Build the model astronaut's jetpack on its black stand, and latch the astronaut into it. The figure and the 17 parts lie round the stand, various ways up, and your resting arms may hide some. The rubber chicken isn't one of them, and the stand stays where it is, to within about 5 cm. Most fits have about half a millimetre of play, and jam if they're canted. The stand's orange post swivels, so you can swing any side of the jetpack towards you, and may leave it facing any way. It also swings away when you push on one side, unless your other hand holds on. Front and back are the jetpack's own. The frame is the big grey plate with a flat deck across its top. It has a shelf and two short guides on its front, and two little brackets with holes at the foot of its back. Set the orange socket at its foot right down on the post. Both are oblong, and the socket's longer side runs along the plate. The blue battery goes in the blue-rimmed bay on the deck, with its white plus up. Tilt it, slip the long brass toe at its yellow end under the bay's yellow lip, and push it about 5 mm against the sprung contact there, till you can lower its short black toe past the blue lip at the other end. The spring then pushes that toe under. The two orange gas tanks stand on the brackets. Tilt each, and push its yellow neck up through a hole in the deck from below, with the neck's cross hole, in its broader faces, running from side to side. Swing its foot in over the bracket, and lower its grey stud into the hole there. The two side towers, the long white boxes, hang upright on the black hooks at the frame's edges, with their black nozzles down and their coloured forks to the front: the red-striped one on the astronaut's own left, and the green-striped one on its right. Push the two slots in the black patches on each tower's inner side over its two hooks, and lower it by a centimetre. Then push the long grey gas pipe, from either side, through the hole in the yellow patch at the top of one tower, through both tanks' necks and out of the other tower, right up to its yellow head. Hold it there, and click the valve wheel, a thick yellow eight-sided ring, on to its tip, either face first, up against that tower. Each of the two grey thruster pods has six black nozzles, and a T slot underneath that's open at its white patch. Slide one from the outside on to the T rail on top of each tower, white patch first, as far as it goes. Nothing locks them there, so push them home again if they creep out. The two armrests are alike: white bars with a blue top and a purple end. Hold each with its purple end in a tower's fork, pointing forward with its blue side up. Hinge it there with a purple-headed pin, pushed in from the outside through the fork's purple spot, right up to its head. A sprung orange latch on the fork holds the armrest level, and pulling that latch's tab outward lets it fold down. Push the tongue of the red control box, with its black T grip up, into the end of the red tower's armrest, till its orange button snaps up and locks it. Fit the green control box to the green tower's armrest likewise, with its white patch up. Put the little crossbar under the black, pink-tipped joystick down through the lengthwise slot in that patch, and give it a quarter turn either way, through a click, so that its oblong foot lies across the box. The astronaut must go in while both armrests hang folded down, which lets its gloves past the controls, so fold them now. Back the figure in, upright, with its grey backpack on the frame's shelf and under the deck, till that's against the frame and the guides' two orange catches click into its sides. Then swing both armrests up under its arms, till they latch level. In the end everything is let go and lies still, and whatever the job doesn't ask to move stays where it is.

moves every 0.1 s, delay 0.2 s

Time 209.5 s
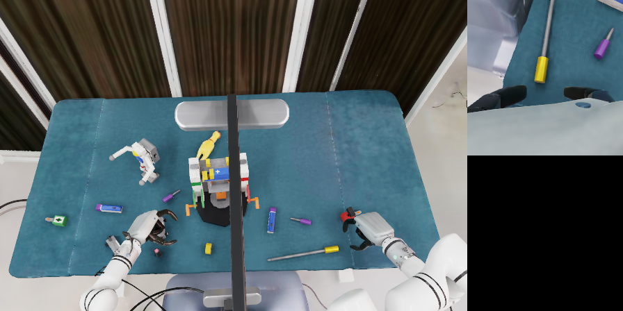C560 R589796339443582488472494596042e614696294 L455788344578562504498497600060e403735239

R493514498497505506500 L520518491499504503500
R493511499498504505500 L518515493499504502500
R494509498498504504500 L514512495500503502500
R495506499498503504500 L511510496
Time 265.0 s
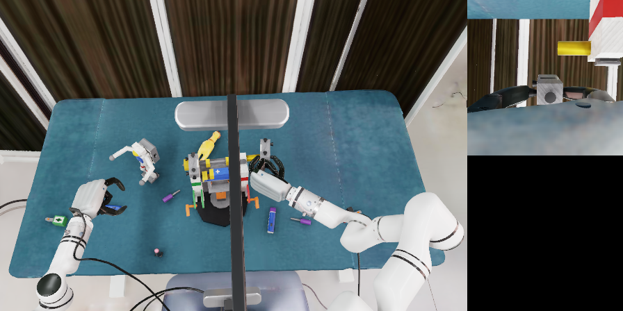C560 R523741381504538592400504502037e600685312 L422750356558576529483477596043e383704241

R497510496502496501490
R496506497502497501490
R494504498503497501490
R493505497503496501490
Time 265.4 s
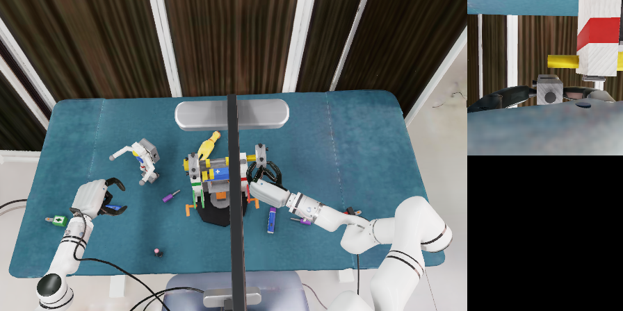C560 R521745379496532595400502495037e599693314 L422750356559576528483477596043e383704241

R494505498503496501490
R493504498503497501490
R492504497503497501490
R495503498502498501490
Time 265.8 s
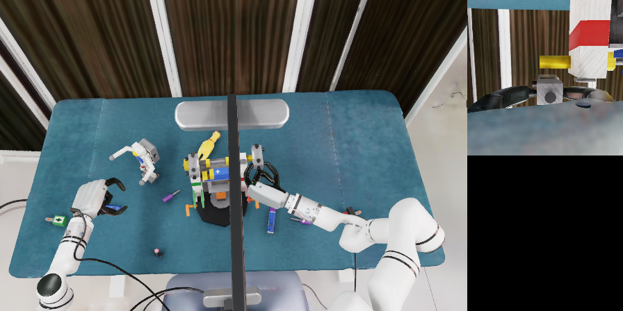C560 R518746379491528596400500491037e597697314 L422750356559576528483477596043e383704241

R498503499
R500502499
R500502499
R500502499
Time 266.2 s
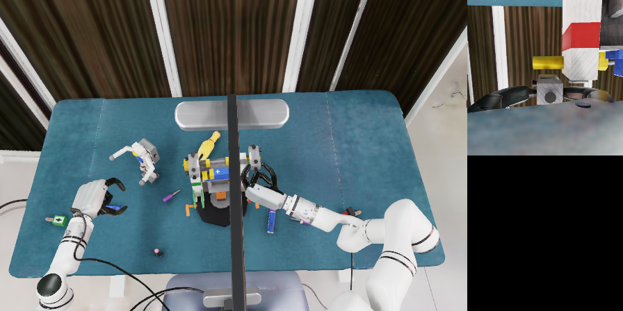C560 R517747378489525596401499489037e596700315 L422750356559576528483477596043e383704241

R500502499
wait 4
R498501498500498499490
R495501497501497498490
R495500498501497498490
R498499499
hold
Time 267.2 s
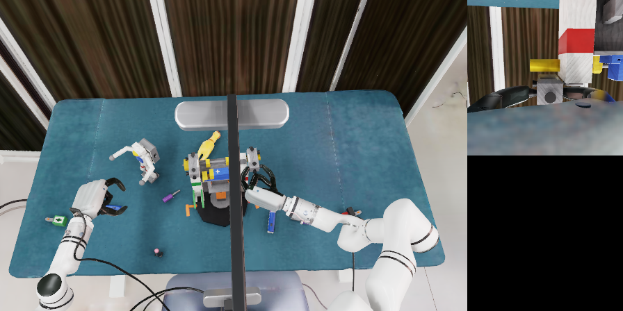C560 R516748377487526596401500486037e595700315 L422750356559576528483477596043e383704241

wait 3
R500499501
R499499501
R497499500
R497501500
R497502500
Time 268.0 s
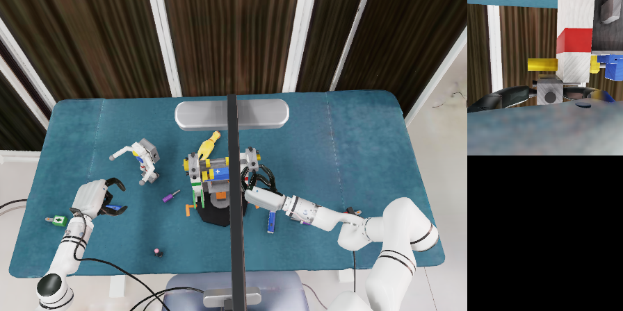C560 R515747377486525596401501485037e595699316 L422750356559576528483477596043e383704241

R497502500
R497501498
R497501500
R496501503
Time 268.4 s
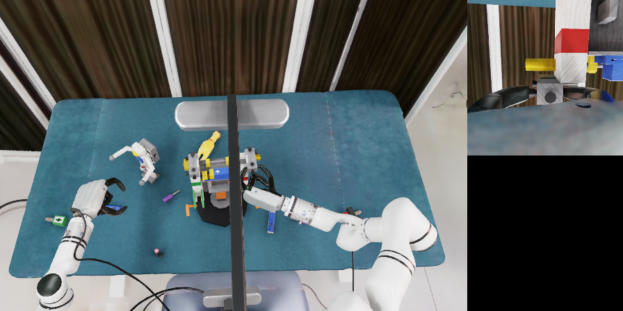C560 R514747377486525596401501485037e595699316 L422750356559576528483477596043e383704241

R496501501
R496501498
R496501499
R496501502
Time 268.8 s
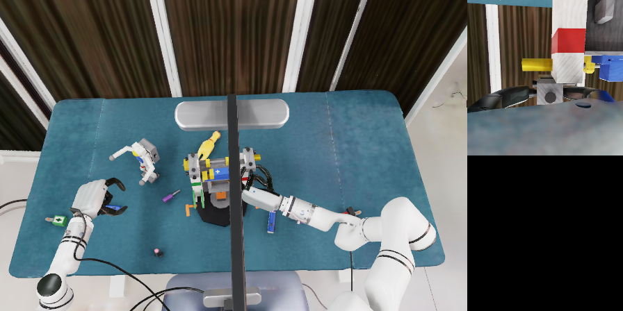C560 R513747377486525596401501485037e594700316 L422750356559576528483477596043e383704241

R496501500
R496501498
R496501499
R497501500
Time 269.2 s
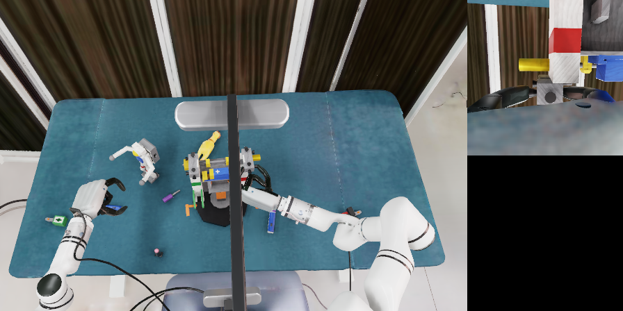C560 R512747377486525596401501485037e594700316 L422750356559576528483477596043e383704241

R497501500
R498501500
hold
hold
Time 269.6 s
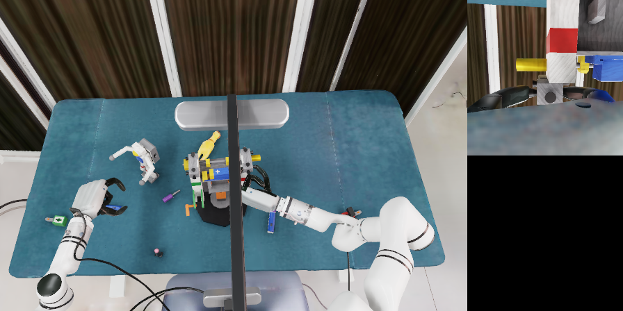C560 R511747377486525596401501485037e594700317 L422750356559576528483477596043e383704241

hold
R497500499500501500490
R496500498
R494501498
R493501499
R491501499
R491501499
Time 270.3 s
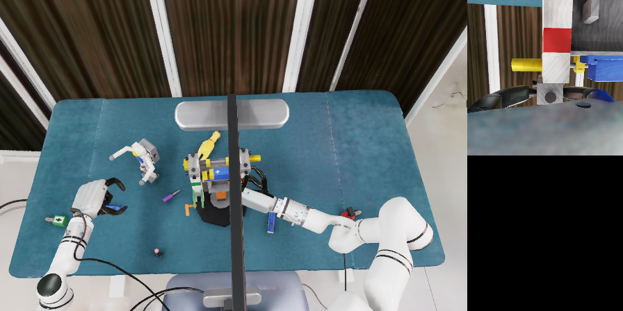C560 R509747376487525596401501486037e593701317 L422750356559576528483477596043e383704241

R494501499
R497501498
R497501498
R497501498
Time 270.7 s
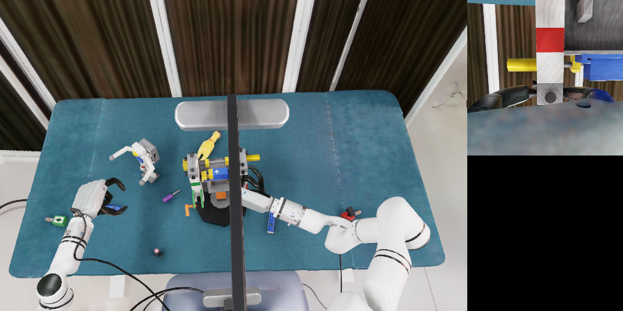C560 R507747376488524596401501487037e593701317 L422750356559576528483477596043e383704241

R497500497
R497501497
R497502497
R500502498
R503502499
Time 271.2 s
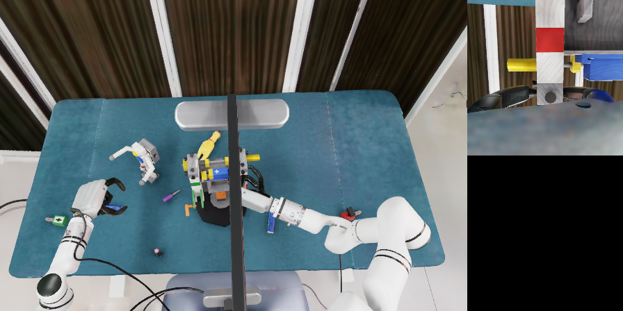C560 R507747376488525596401501487037e593701317 L422750356559576528483477596043e383704241

R504502499
R503502499
R502502500
R502501500
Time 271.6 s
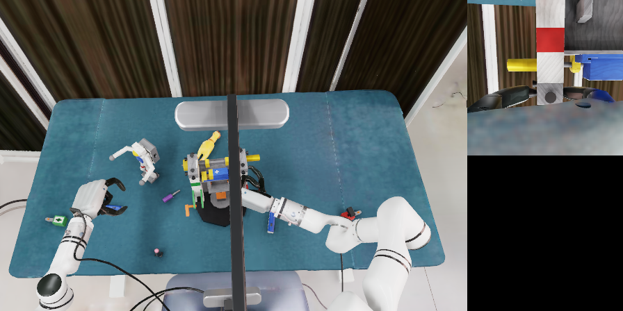C560 R508747376487525596401501486037e593701317 L422750356559576528483477596043e383704241

R502501500
R502501500
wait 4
R500500500500501500534 L488505508497498501500
R500500500500501500534 L477509517495496502500
R500500500500500500525 L478507516496496503500
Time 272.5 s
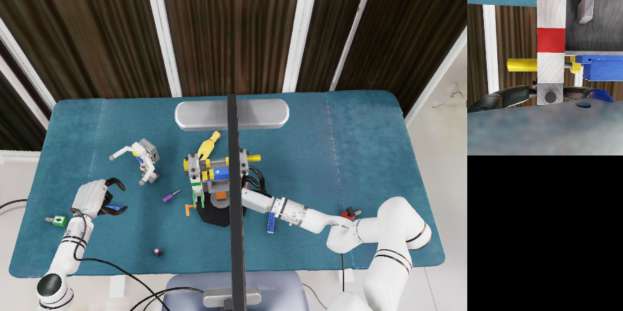C560 R508747376487525596401501486037e593701317 L422750356559576528483478596043e383703242

R501495491500500500506 L487509510491497501496
R502493480501499500500 L492514507484497499500
R503494476 L491516507482497500500
R504494476 L492516507482497500500
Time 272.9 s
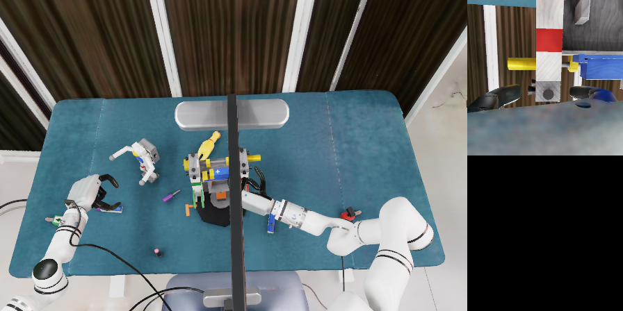C560 R508747373486525596401502486056e594700316 L415755360558578522478490597043e380695251

R508503474494501501500 L495516506483497500495
R513513472488502501500 L497514506485498500495
R512512479490502500500 L499509505489498500500
R511519492491504500491 L499509505491497500500
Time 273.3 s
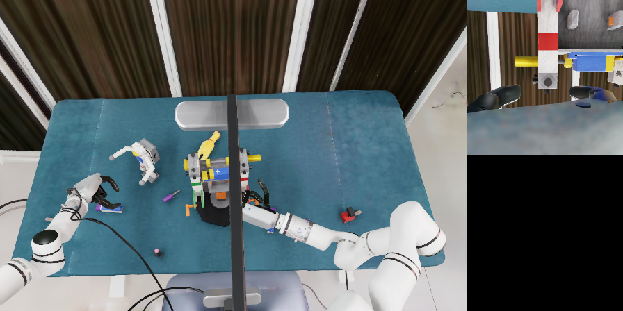C560 R511747362486530594401500485056e599699313 L414763362560580504474516595042e382677270

R512529500489505500491 L501512504489497500500
R513534500488505499500 L502514504489497500500
R512532498489505499492 L505515506490496500492
R512534495488505500493 L507521505489494500492e532492540
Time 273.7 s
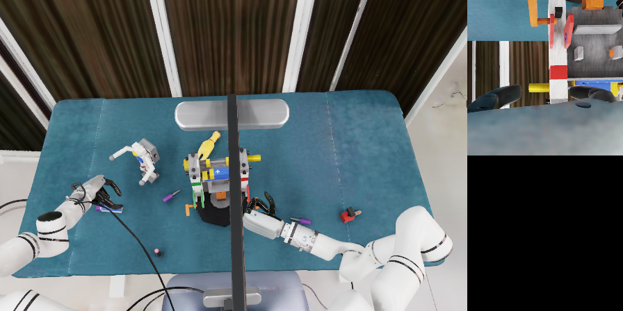C560 R515756359491544589400498490055e601700310 L414769362561579493470532590042e389669284

R511533494488504500500 L509523505490495500500
R511531492488504500500 L513525506496494501500
R511531489488505500500 L516530506500491502500
R511531487489505500500 L517533502501491502500
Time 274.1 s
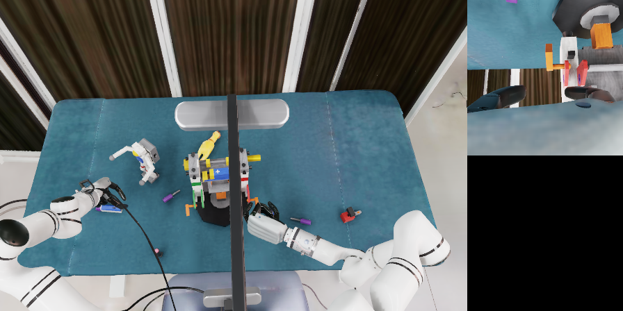C560 R520770357496559581400498497045e601703309 L416777364562577488463543582032e398668298

R510531486488504500500 L515528502505492502500
R510531485488504500500 L514523503510493502500
R509529485489505500500 L513520502510494502500
R509531487489505501500 L513517502510495501500
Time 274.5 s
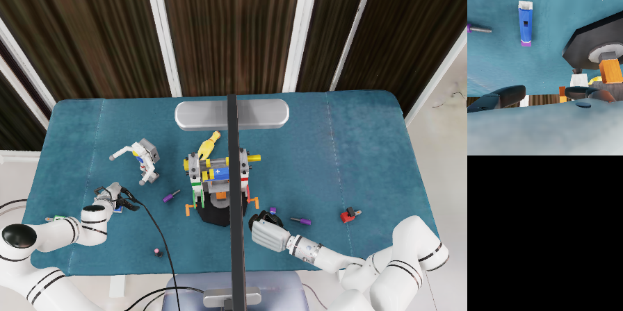C560 R524782352501572569400498503045e602707307 L421788366561579500451537579032e395682300

R508533489489505501500 L512514505511496501500
R508533490489505500500 L511514504511496501500
R506530497491505500500 L512514506514495501500
R505527505494504500500 L513514508517494501500
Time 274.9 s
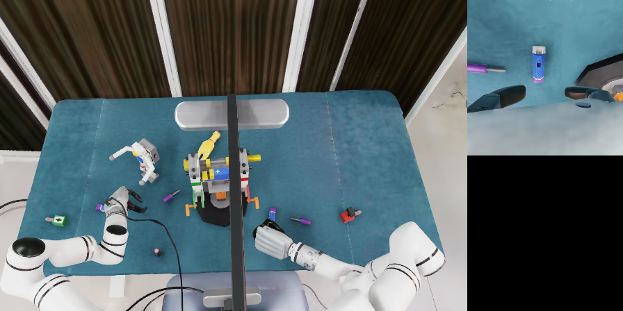C560 R528795347505582556400499510045e601712306 L426794369558579517445523580032e394699298

R502515505497502500500 L509511503510497500500
R499503502 L509512503508498500500
L507509510511497500500
L511512507510497500500
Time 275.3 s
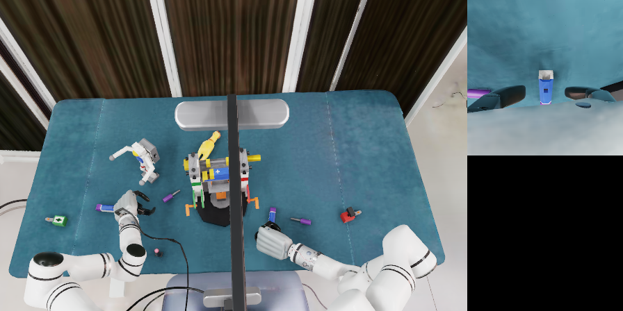C560 R530804347507587550401500514045e599716306 L430799372556575535440508580032e398716296

L508510505505499500500
L506508504
L504506505
L506504505
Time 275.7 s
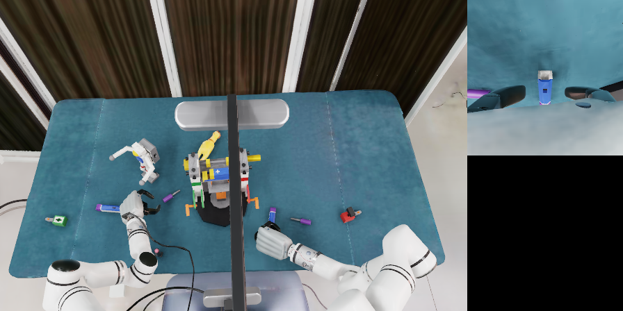C560 R530804347507587549401500514045e599716306 L433802375555571544438499578032e404725295

L506504505500501499500
L505504506
L504503506
L503501504
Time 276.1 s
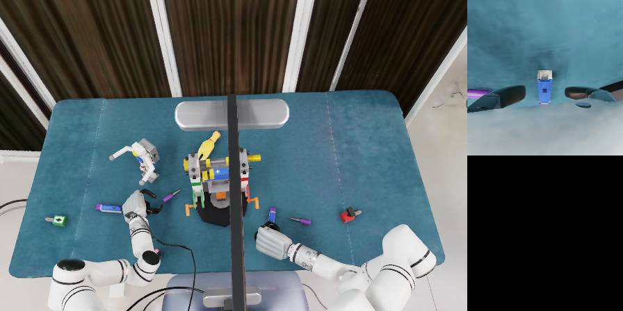C560 R530803347507587549401500514045e599716306 L435805376556571543438500579032e406726295

L502500502
hold
L500499502
L500499502
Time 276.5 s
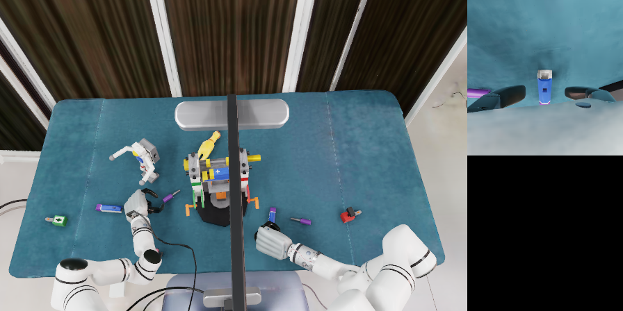C560 R530803347507587550401500514045e599716306 L436805377556571543439500579032e407727296

L500498501
L500499501
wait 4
R501507504501501500500 L505505505500502499500
R501513508 L508510508500504500500
R500512506 L508509506500504500500
R499509504 L508509504
R499508504 L507508503
R500508503 L508507502
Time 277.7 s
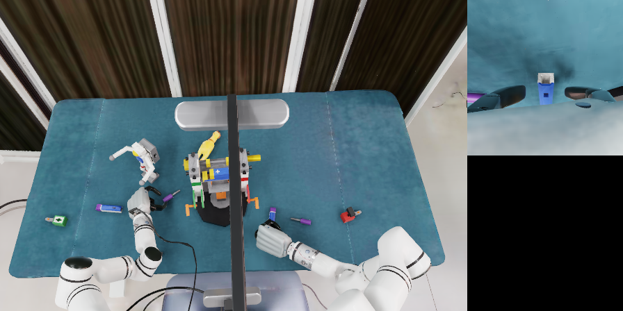C560 R530807350508586550401500516045e597719306 L438808380558570542441500581032e409728297

R500505501 L504504501
R499505500 L504504502
R499506501 L504505503
R500508501 L506505503
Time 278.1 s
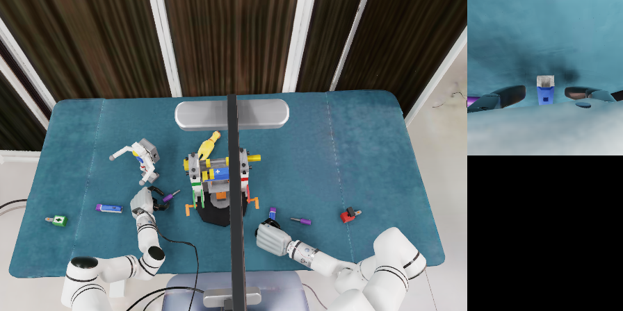C560 R530810352508586550401500516045e595721306 L439810381558570542441500581032e412730298

R500508502 L506505502
R499505500 L505503501
R498502499500500500460 L503502500500501500471
R499501498499500500460 L502501500499501500471
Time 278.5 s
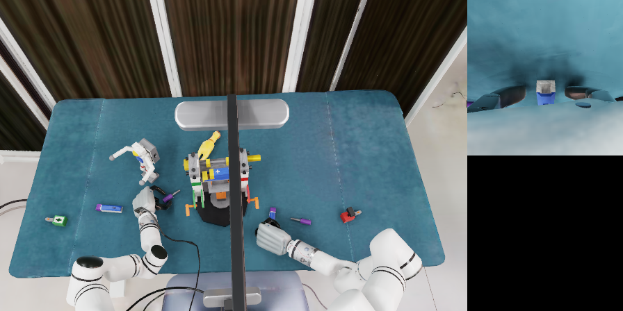C560 R531812353508586550401500516045e594722306 L441812382558570542441500581032e414731298

R499501498499500501489 L501500500500500501492
R500501499500500500488 L500500500500500500492
R500501499500500500488 L501501499500500500492
R500501498
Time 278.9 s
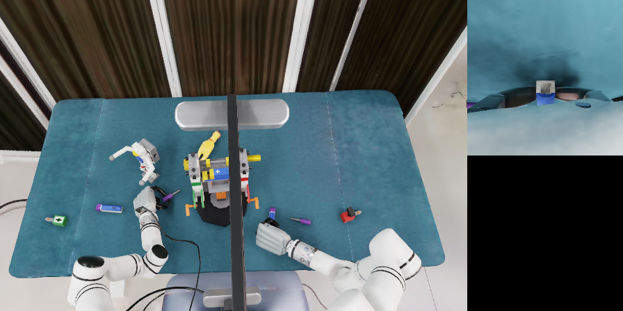C560 R530812353508586550401500516019e594723306 L441812383558570541442500581014e414731298

hold
hold
hold
hold
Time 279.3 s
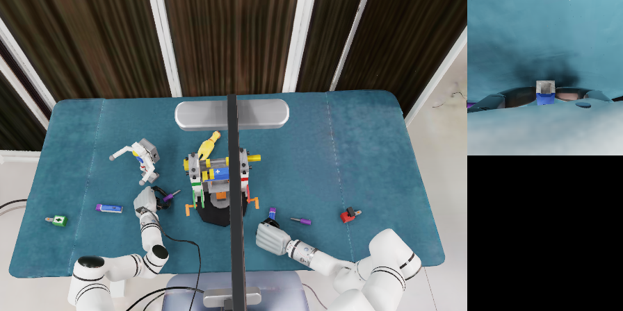C560 R530812353508586550401499516019e594722306 L441812382558570541442500581014e414731298

R500490499 L500489500
R500478500 L500478500
R496473496500499501490 L487476493
R491474489 L476480485
R488477483500498502490 L469485479
R494485491 L480490487
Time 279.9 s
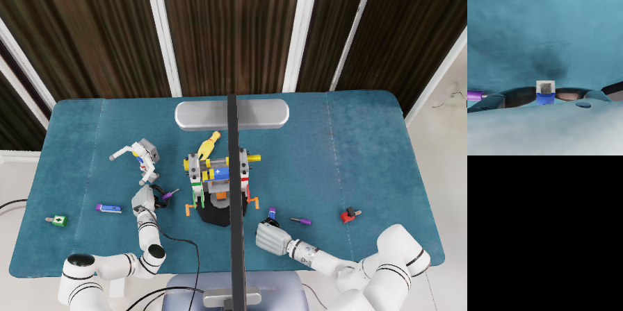C560 R529805350507587550401499514019e597717307 L440806380558570541442501582014e409727298

R490489491498499501490 L480490486
R481489485496498500490 L478487482
R474486482495497501490 L470485478499500501492
R484490491497498501490 L480490486
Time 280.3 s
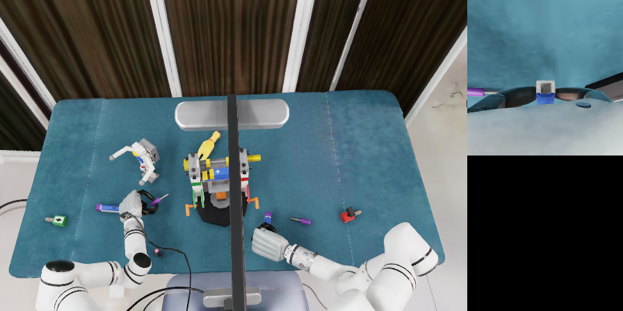C560 R524799343504588547401498512019e599714307 L432801373558570541442501582014e400722293

R483488493499498501490 L491482490497503500492
R477484492499497501490 L499472489494507500492
R470480490498496502490 L497466490493508500492
R467475493499495501490 L508456497493511499492
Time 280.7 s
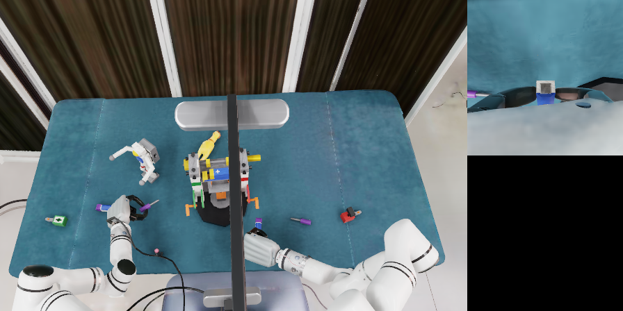C560 R516795337502590543400498508019e599712308 L426795366559572536445504583014e392712290

R461469494499494501490 L520449501493515497492
R458464498501493502490 L527444505495518496492
R459463501502493502490 L526447504496518497492
R461462506503494501490 L529456503496518496492
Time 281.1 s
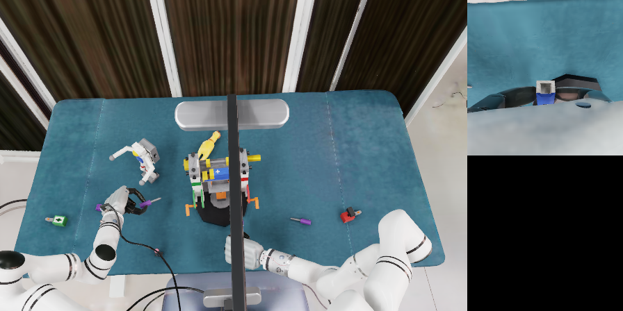C560 R502785333497591542400497500019e594708314 L431779364567573517461515591014e388690290

R461461508504494500490 L532465502496519496492
R466465510505495500490 L528490502496513497492
R471470511505496501490 L524511502497507499492
R475474512505497500490 L523523499496505499492
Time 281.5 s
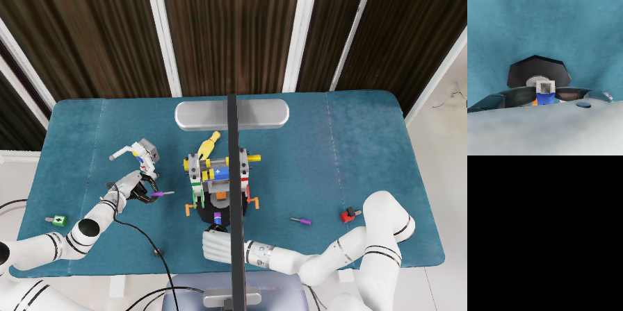C560 R487771334493589545400496492019e585701322 L443764365572569495485522596014e390673291

R479484517504499499490 L520520499497503499492
R483494520503501499490 L514515500
R488499519 L511512499
R489499513502500499490 L509509500
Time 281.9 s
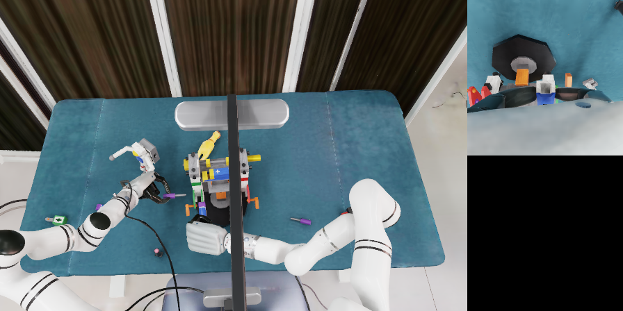C560 R478763340492586550401498489019e576694326 L451771366572568488491526596014e393677296

R492499509e489495503 L506506500
R495502505 L503502500
R498505505500500500490
R499506504
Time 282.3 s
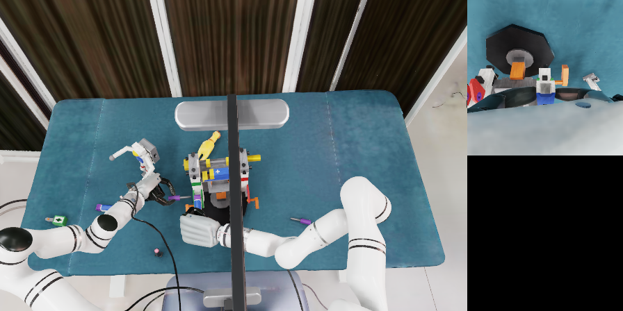C560 R474764345494586551401499490019e572693328 L453774366572568488491526596014e394681299

R499505504499501499490
R499505504
R499504504
R499503503
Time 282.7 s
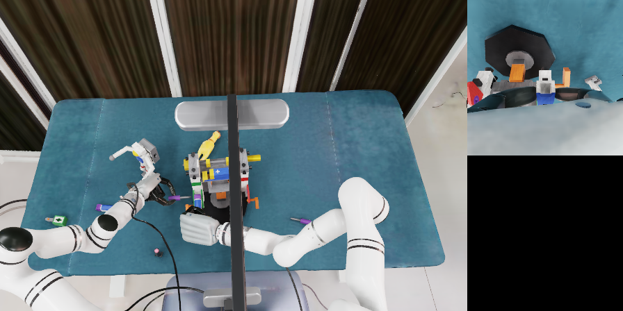C560 R474767346495586550400500491019e571694328 L454774366572568488491526596014e394681299

R499501502
hold
hold
hold
